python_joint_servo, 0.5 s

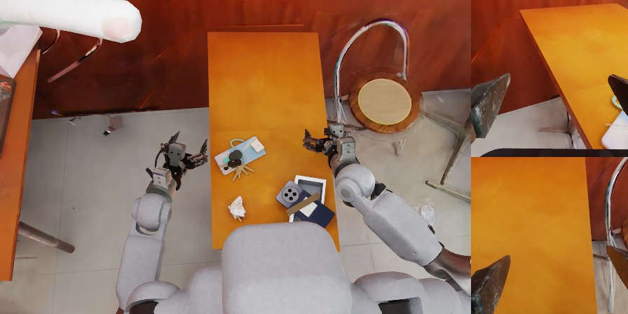R joints -52 38 3 120 72 -33 41, 545 -215 95, 81 12 -58, 14 -99 0, 88. L joints 73 -66 -28 -121 -21 33 7, 523 181 116, 89 -32 -34, -33 -94 2, 88. Camera -11 52 1273, 37 0 -93, -3 -100 -1
right.servo_j([-0.912, 0.659, 0.056, 2.090, 1.258, -0.584, 0.720])
right.gripper.move(0.088)
left.servo_j([1.269, -1.157, -0.482, -2.108, -0.361, 0.568, 0.131])
left.gripper.move(0.088)

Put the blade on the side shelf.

left.servo_j([0.720, -0.488, -0.121, -2.144, -1.028, 0.726, 0.216])
